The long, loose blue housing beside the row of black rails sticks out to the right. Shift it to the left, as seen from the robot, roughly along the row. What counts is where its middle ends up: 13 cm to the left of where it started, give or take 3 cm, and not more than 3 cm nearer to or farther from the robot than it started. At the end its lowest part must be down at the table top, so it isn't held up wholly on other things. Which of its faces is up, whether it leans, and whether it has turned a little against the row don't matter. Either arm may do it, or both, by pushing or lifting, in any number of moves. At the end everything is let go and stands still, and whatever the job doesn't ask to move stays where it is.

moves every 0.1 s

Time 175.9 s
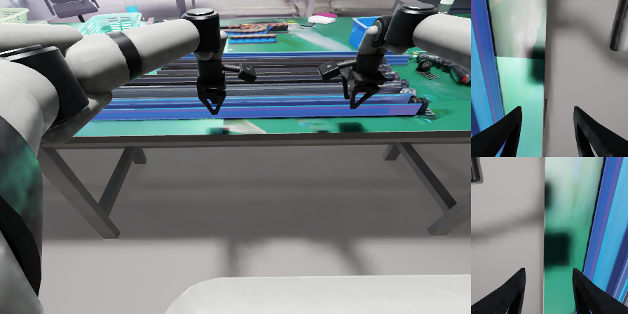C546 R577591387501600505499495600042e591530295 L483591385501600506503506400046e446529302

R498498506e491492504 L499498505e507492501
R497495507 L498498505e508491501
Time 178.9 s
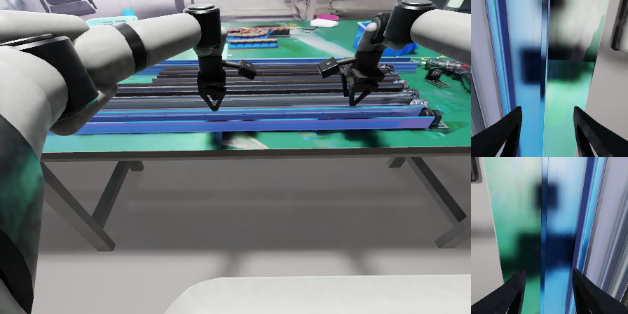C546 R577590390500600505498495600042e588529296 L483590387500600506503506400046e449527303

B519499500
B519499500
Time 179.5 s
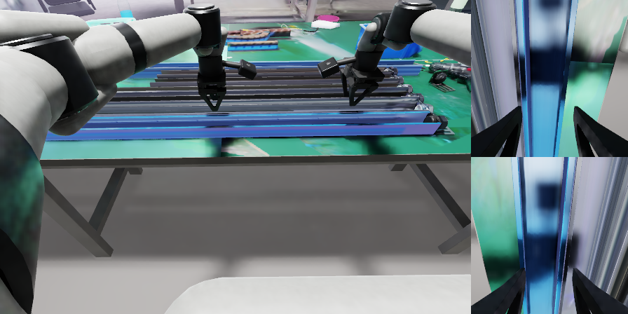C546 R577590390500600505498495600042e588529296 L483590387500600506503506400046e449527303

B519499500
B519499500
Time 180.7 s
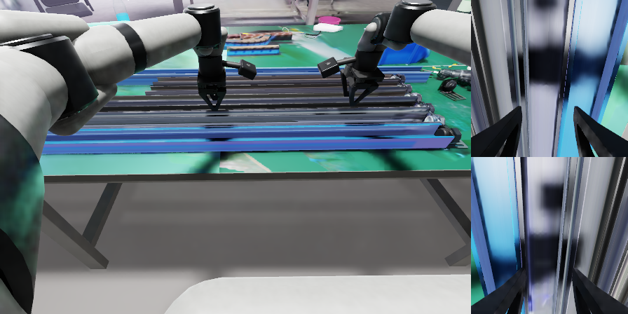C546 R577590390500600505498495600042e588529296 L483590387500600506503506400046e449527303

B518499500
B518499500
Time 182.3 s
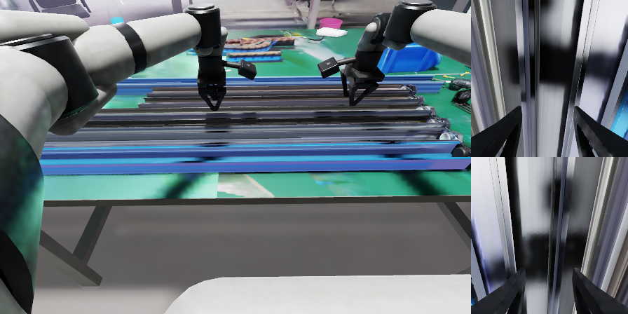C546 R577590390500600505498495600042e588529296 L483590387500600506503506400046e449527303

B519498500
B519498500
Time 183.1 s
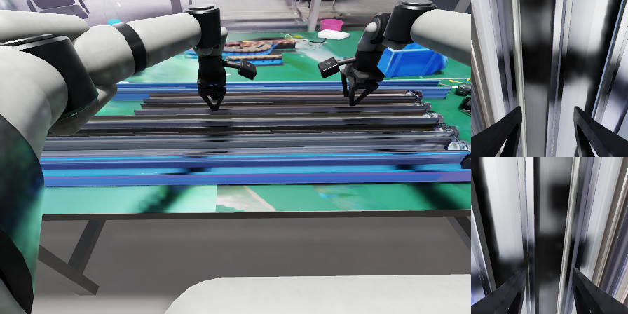C546 R577590390500600505498495600042e588529296 L483590387500600506503506400046e449527303

B519499500
B519499500
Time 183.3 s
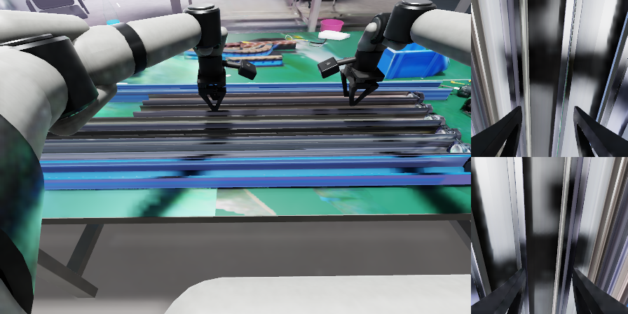C546 R577590390500600505498495600042e588529296 L483590387500600506503506400046e449527303

B519499500
B519498500
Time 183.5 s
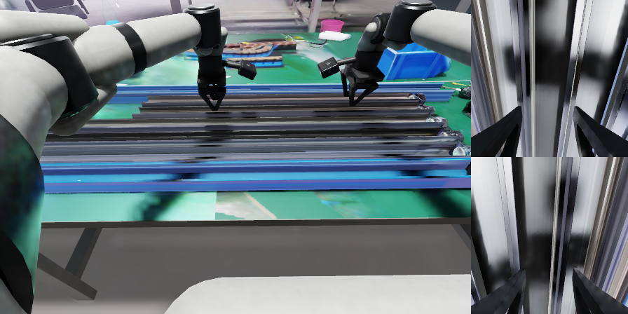C546 R577590390500600505498495600042e588529296 L483590387500600506503506400046e449527303

B519498500
B519498500
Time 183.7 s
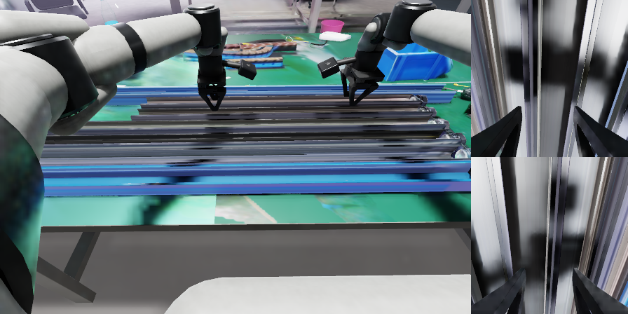C546 R577590390500600505498495600042e588529296 L483590387500600506503506400046e449527303

B519499500
B519499500
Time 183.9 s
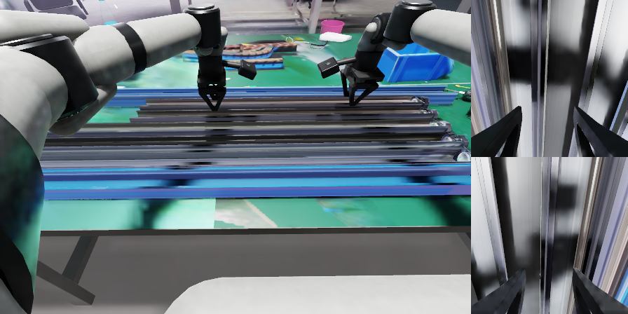C546 R577590390500600505498495600042e588529296 L483590387500600506503506400046e449527303

B519499500
B519499500
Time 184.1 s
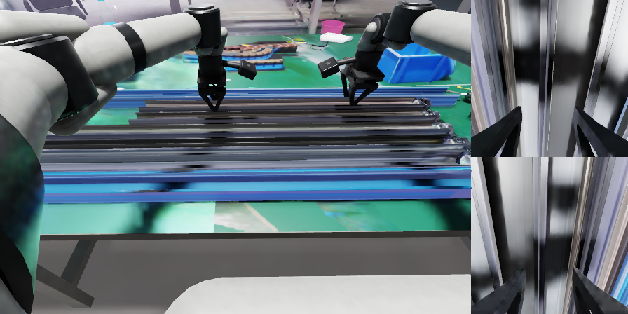C546 R577590390500600505498495600042e588529296 L483590387500600506503506400046e449527303

B519499500
B519499500
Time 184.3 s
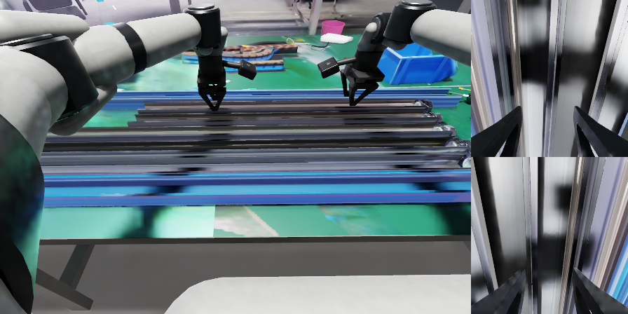C546 R577590390500600505498495600042e588529296 L483590387500600506503506400046e449527303

B519499500
B519499500
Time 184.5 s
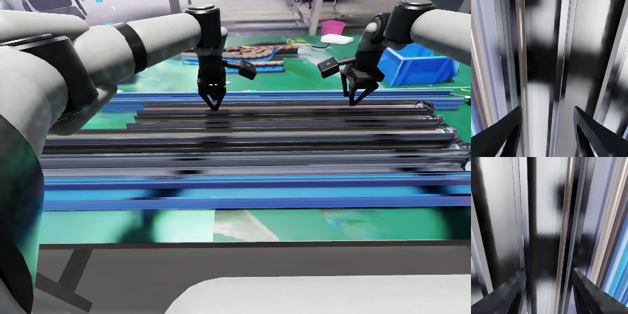C546 R577590390500600505498495600042e588529296 L483590387500600506503506400046e449527303

B519499500
B519498500
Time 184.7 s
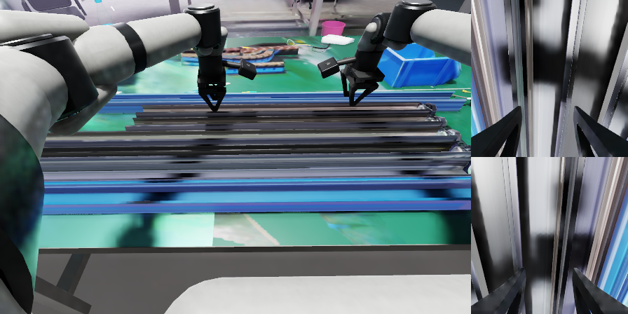C546 R577590390500600505498495600042e588529296 L483590387500600506503506400046e449527303

B519498500
B519498500
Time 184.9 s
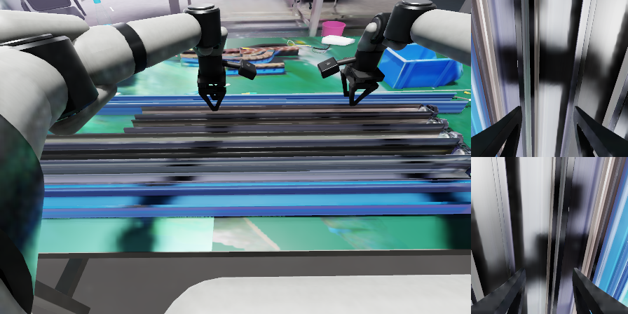C546 R577590390500600505498495600042e588529296 L483590387500600506503506400046e449527303

B519499500
B519499500
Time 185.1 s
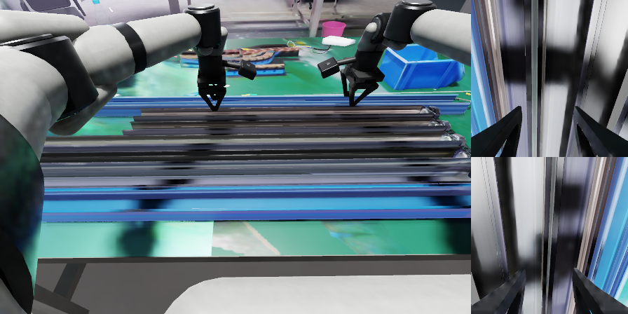C546 R577590390500600505498495600042e588529296 L483590387500600506503506400046e449527303

B518499500
B518499500
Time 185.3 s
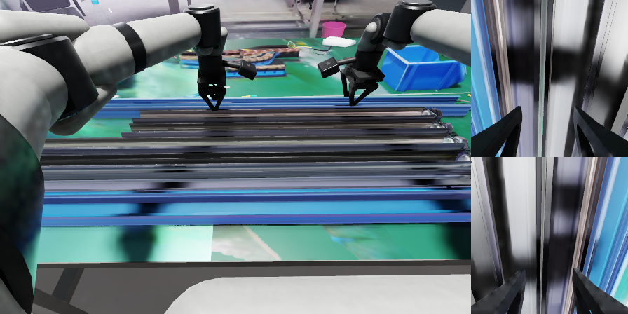C546 R577590390500600505498495600042e588529296 L483590387500600506503506400046e449527303

B518499500
B519499500
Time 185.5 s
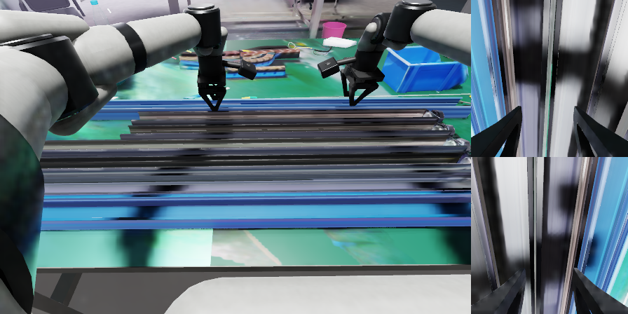C546 R577590390500600505498495600042e588529296 L483590387500600506503506400046e449527303

B519499500
B519499500
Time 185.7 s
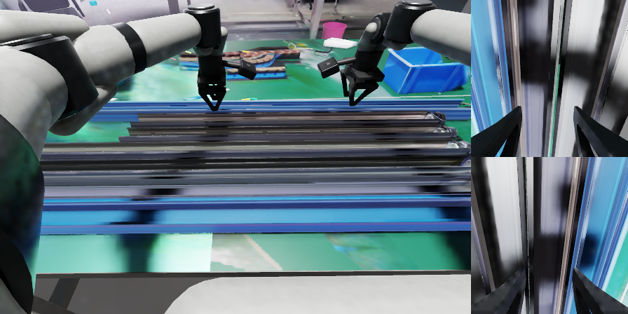C546 R577590390500600505498495600042e588529296 L483590387500600506503506400046e449527303

B519499500
B519498500
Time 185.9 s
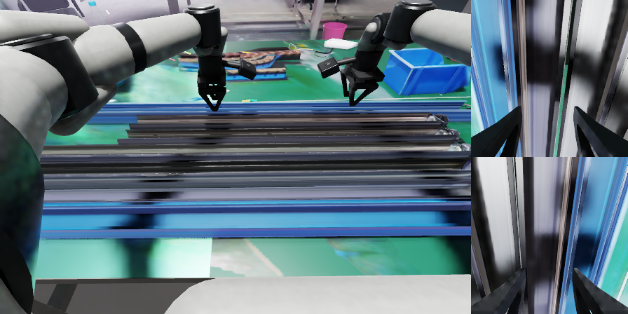C546 R577590390500600505498495600042e588529296 L483590387500600506503506400046e449527303

B519498500
B519498500
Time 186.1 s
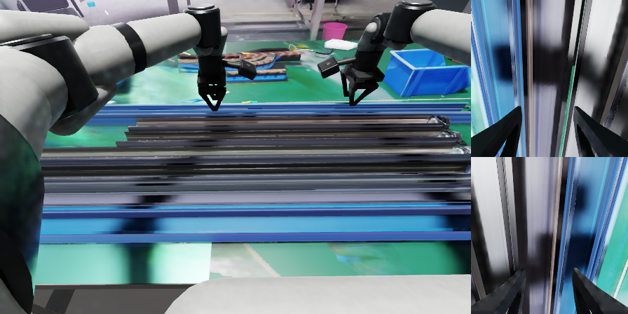C546 R577590390500600505498495600042e588529296 L483590387500600506503506400046e449527303

B519499500
B519499500
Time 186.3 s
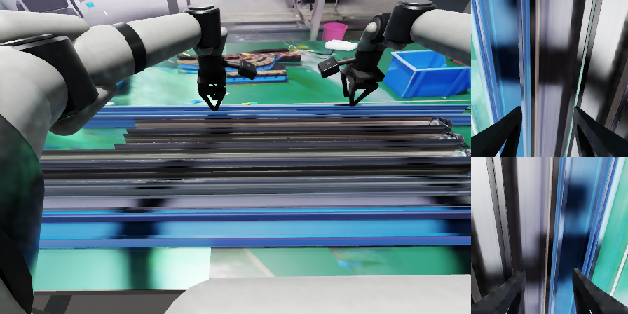C546 R577590390500600505498495600042e588529296 L483590387500600506503506400046e449527303

B519499500
B519499500
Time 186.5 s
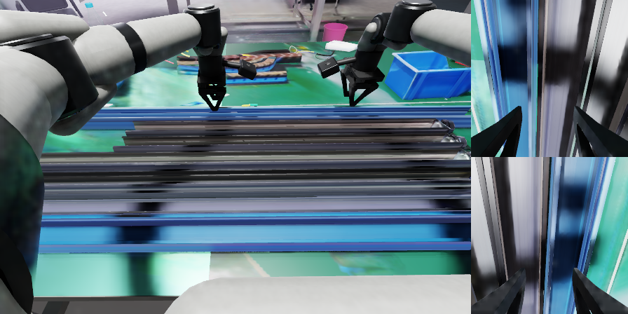C546 R577590390500600505498495600042e588529296 L483590387500600506503506400046e449527303

B519499500
B519499500
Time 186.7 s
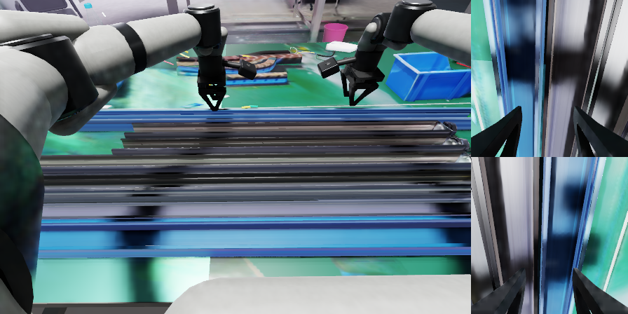C546 R577590390500600505498495600042e588529296 L483590387500600506503506400046e449527303

B519499500
B519499500
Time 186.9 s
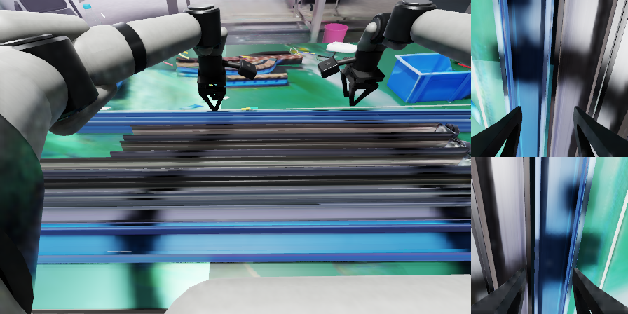C546 R577590390500600505498495600042e588529296 L483590387500600506503506400046e449527303

B519499500
B518498500
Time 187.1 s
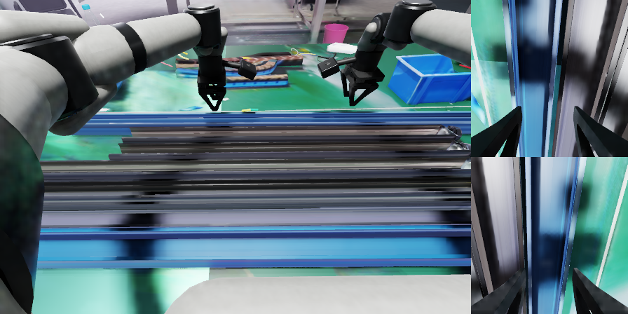C546 R577590390500600505498495600042e588529296 L483590387500600506503506400046e449527303

B518498500
B518498500
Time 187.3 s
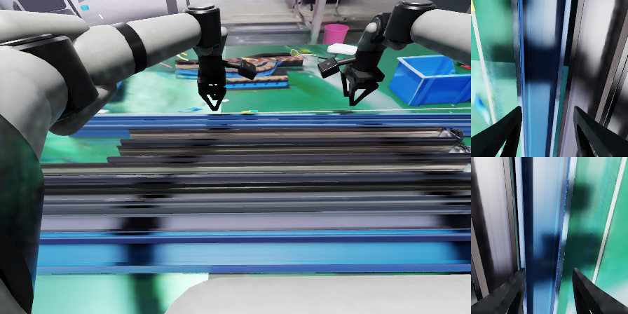C546 R577590390500600505498495600042e588529296 L483590387500600506503506400046e449527303

B519499500
B519499500
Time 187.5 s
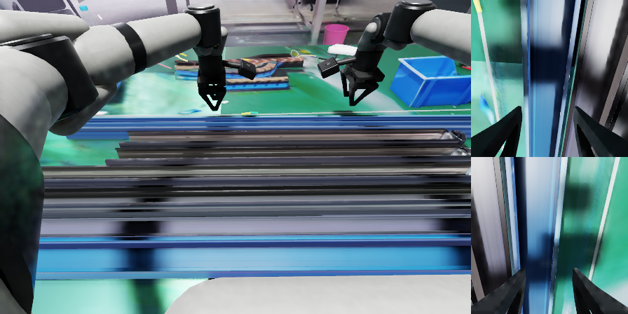C546 R577590390500600505498495600042e588529296 L483590387500600506503506400046e449527303

B514499500
B509499500
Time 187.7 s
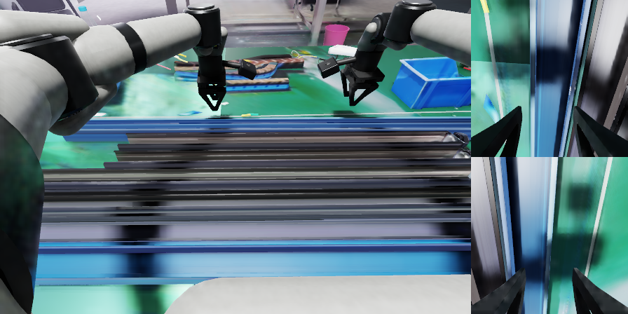C546 R577590390500600505498495600042e588529296 L483590387500600506503506400046e449527302

hold
hold
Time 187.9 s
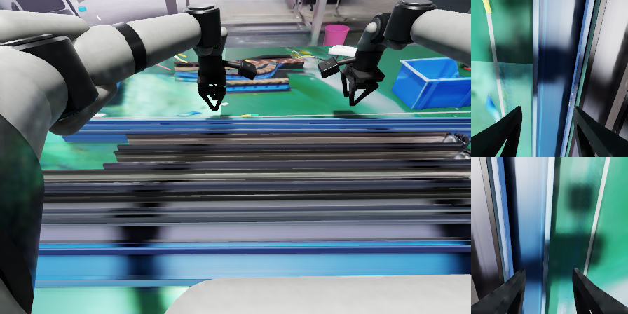C546 R577590390500600505498495600042e588529296 L483590387500600506503506400046e449527303

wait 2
R500504500501501500500 L500503504500501499500
R500507501501502500500 L500507508500502499500
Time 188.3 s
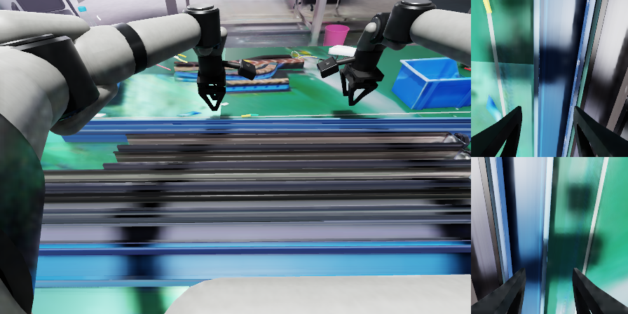C546 R576590390500600507498493600042e588529296 L483591388500600506502506400046e450528303

R500513501500503500500 L501513511500503500500
R502520499499504500500 L502518511
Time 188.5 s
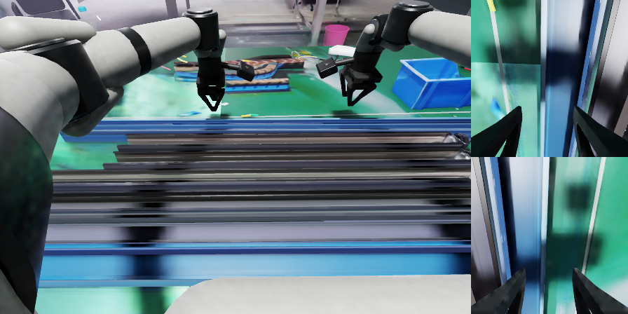C546 R576592390500600507500493600042e588530297 L482593391500600506500506400046e451529304

R502528499499504500500 L504524507500503499500
R502532499500503499500 L503528504500503499500
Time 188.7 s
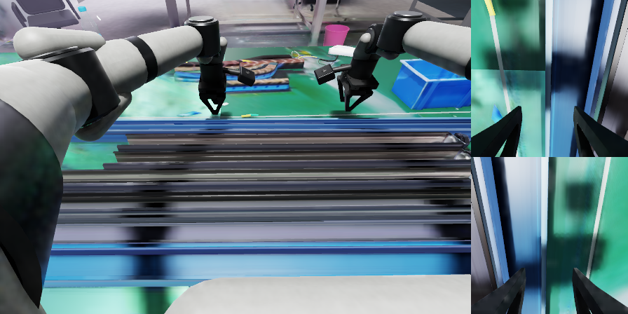C546 R576597391500600507501493600042e588532297 L483598392500600506498506400046e453532305

R502534498 L501531502
R502534498 L501531501
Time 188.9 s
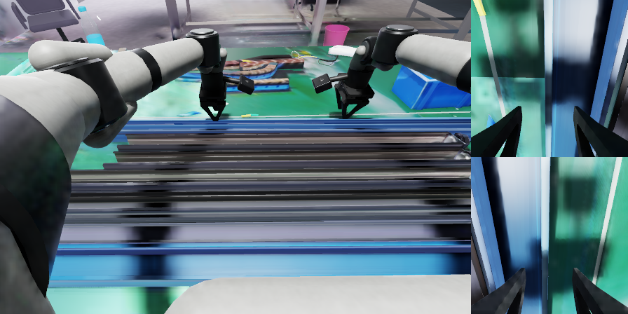C546 R576603390501600507502493600042e587535298 L483604393500600506497506400046e454535305

R502522499e495506503 L502519500
R502516499 L502513500
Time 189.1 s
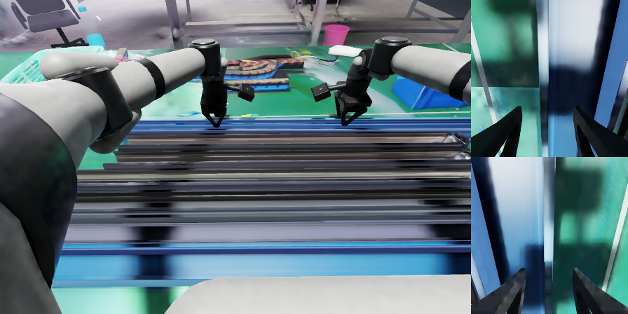C546 R577608390502600506503494600042e587536298 L483608392501600505497505400046e454537306

R499513501 L501512501
R497509502 L501511501
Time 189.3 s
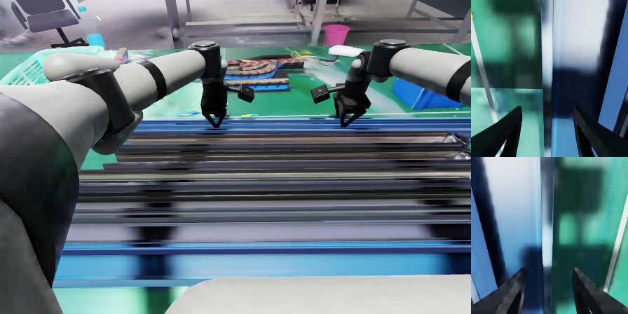C546 R577609390501600507503493600042e586537299 L483609393500600506497506400046e455538306

R499510499 L501510499
R501507499500501500460 L500505500500500499460
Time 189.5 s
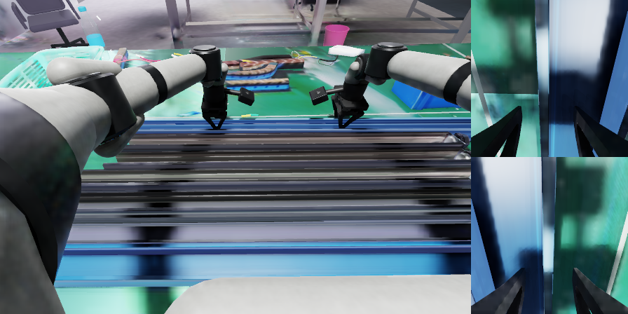C546 R576611390501600506503493600034e586537299 L483611392501600506497506400038e455539306

R502504499500501500460 L500502501501500499460
R502502500500500500474 L500501501500500500469
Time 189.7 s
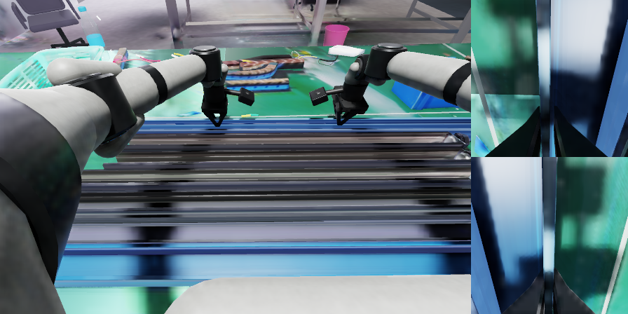C546 R576611390501600506503494600006e586538299 L483611393501600507497507400007e455539306

R502502500500500500494 L501501500500500500490e503498501
R502502500
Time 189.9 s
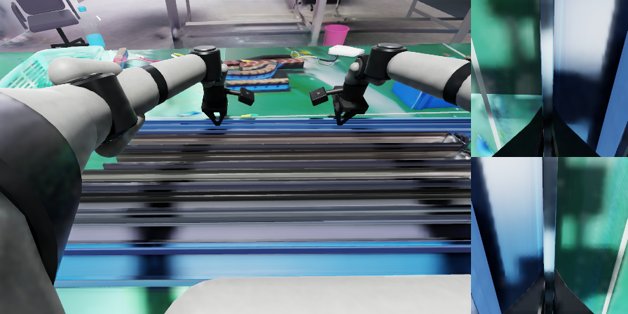C546 R576611390501600506503494600005e586538299 L483611393501600507497507400005e455539306

R502502500
R502502500
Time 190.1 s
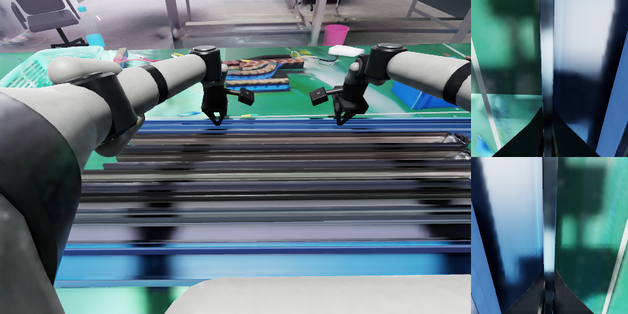C546 R576611390501600506503494600005e586538299 L483611393501600507497507400005e455539306

R501496500 L499495500
R499490501 L497489500
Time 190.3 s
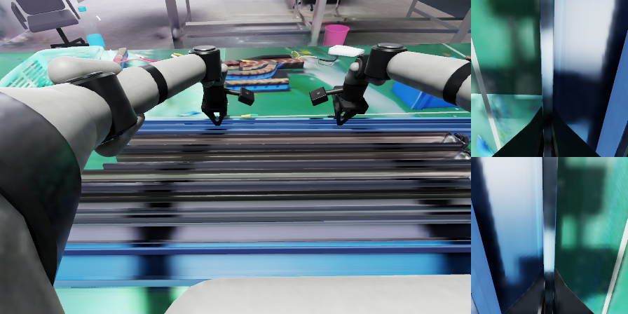C546 R576611390501600506503494600005e586538299 L483611393501600507497507400005e455538306

R492486503 L491484503
R486483505 L485481505
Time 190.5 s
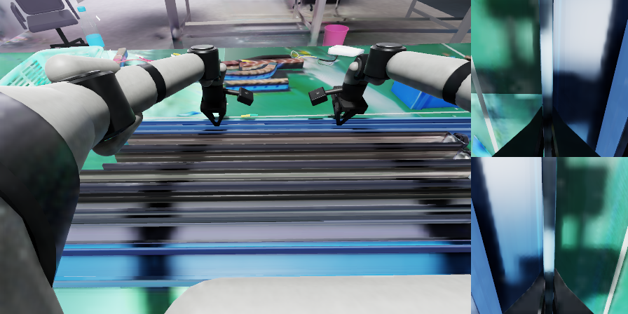C546 R575611390501600505503495600005e585537299 L482611392501600505497505400005e454538306

R489483506 L488483507
R496485505 L495485506
